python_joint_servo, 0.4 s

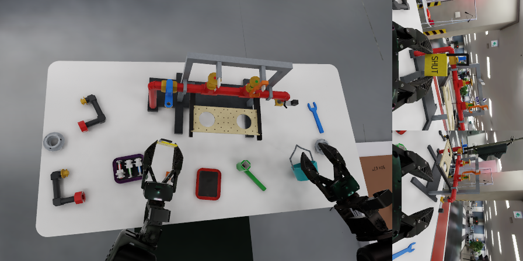R joints 40 -34 -12 -120 -34 -6 17, 408 -285 186, 91 40 -13, 40 -92 -3, 65. L joints 18 26 -21 -100 4 -24 18, 450 155 140, 97 -21 8, -20 -97 -13, 53. Camera 306 191 850, 24 -17 -95, -7 -98 16
right.servo_j([0.692, -0.594, -0.209, -2.095, -0.589, -0.110, 0.292])
right.gripper.move(0.065)
left.servo_j([0.317, 0.445, -0.372, -1.747, 0.070, -0.413, 0.307])
left.gripper.move(0.053)

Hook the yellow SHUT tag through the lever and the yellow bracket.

right.servo_j([0.684, -0.571, -0.197, -2.052, -0.544, -0.168, 0.293])
right.gripper.move(0.066)
left.servo_j([0.124, 0.278, -0.375, -1.780, 0.148, -0.088, 0.372])
left.gripper.move(0.031)
